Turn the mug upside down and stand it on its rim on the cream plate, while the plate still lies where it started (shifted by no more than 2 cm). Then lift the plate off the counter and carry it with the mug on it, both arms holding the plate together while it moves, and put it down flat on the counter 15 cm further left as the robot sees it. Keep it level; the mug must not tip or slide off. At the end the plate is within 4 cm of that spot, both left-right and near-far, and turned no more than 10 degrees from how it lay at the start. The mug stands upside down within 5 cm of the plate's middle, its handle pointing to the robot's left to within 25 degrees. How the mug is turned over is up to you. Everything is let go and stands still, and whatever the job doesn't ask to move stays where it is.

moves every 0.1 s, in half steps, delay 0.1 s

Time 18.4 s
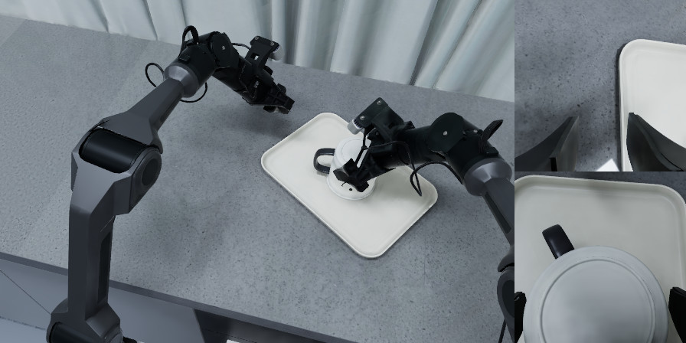C555 R546666375454575547569497572098 L511665408561576523563470428034

R497506490
R498504492
R502494491
R505482488
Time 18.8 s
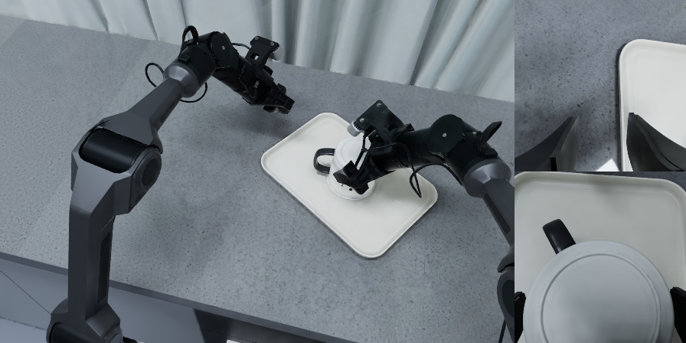C555 R546667374454576546569498572098 L511665408561576523563470428034

R516466477499502502500
R526454466497506503500
R540454456489520505500
R546460448483534505500
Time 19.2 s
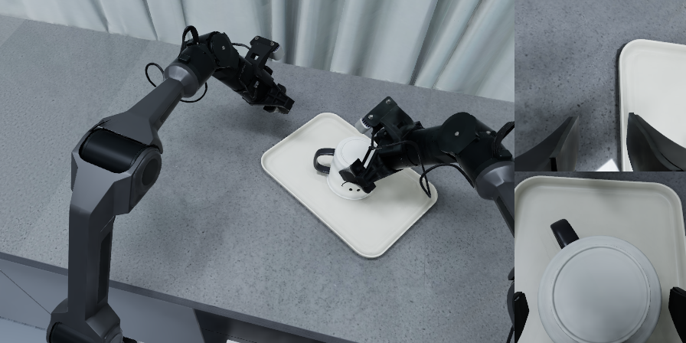C555 R548662372454575547570498572098 L511665408561576523563470428034

R553478446477554508500
R557494445474570509500
R558506447475580513460
R557508453479584514460
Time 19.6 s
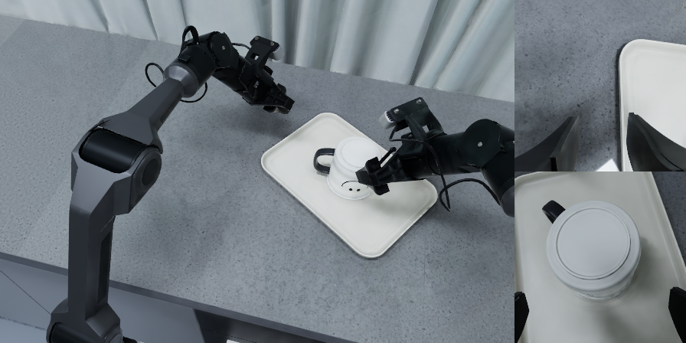C555 R556656361465579551588510546092 L511665408561576523563470428034

R551514459480584516460
R544520463480582516467
R537530467477582515480
R535536468475580513493
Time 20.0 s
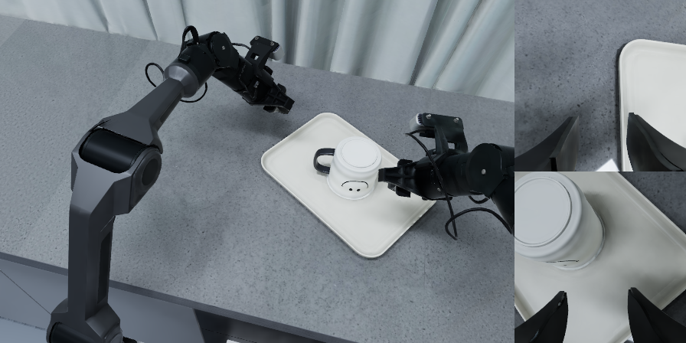C555 R563657352482583553597523498038 L511665408561576523563470428034

R537536467475582509500
R540536466477582506500
R541530470482578501500
R543526476485570498500
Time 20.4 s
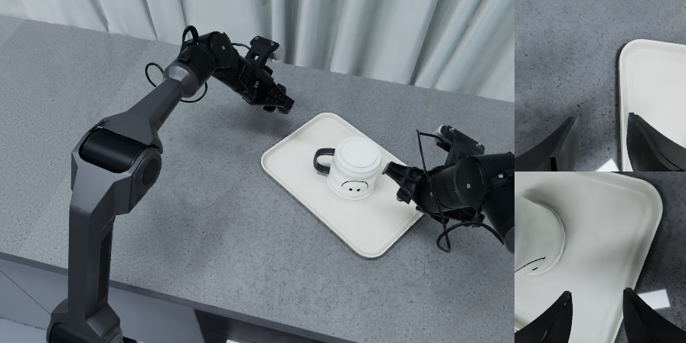C555 R566661345497589546583528451034 L511665408561576523563470428034

R537520484490552494500
R534516488493536491500
R528514494497518488500
R523510500496508487500
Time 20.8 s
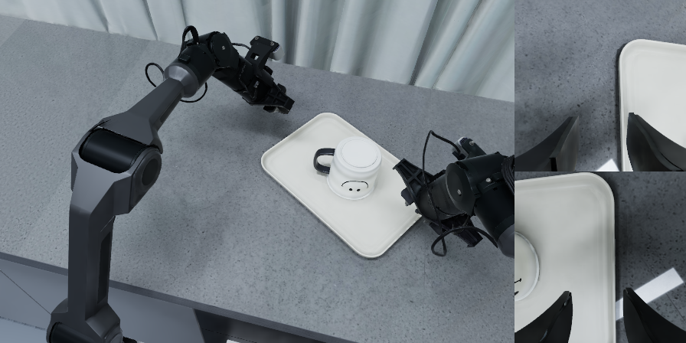C555 R569663342507591541563528427034 L511665408561576523563470428034

R519510503496500487500
R519510503496498487500
R520508505498496486500
R520508505498496486500
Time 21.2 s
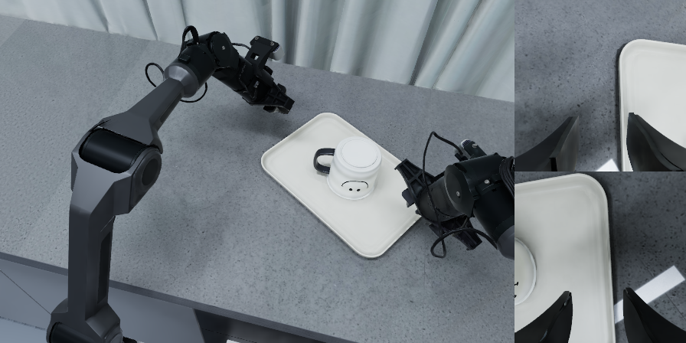C555 R569663341508591541561528426034 L511665408561576523563470428034

R516508504497498488500
R511510503497498490500
R506508500496498495500
R502506501
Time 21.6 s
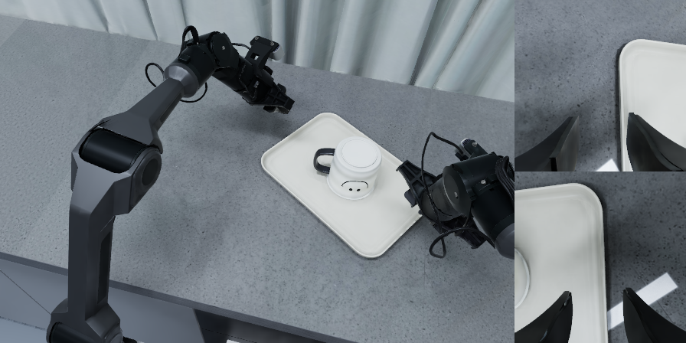C555 R571663342512591540563524426034 L511665408561576523563470428034

hold
hold
hold
hold
